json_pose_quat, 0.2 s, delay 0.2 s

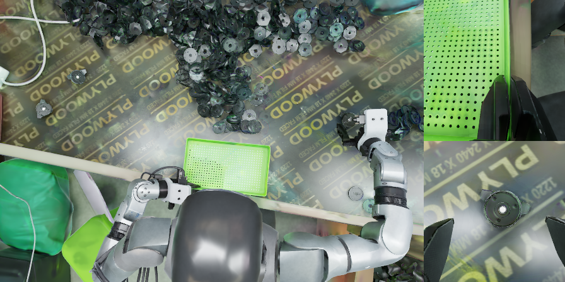R 311 -337 55, 61 9 -79, 14 -99 -1, 80. L 80 87 37, 7 -78 -62, -100 -2 -9, 3. Camera 144 13 851, 10 6 -99, 12 -99 -5
{"right": {"position": [0.311, -0.337, 0.055], "rotation": [0.027, -0.943, -0.063, -0.325], "gripper": 0.080}, "left": {"position": [0.080, 0.087, 0.037], "rotation": [0.272, 0.628, -0.647, 0.337], "gripper": 0.003}}

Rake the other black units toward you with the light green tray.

{"right": {"position": [0.311, -0.336, 0.055], "rotation": [0.028, -0.943, -0.064, -0.326], "gripper": 0.081}, "left": {"position": [0.080, 0.113, 0.106], "rotation": [0.272, 0.624, -0.646, 0.346], "gripper": 0.000}}
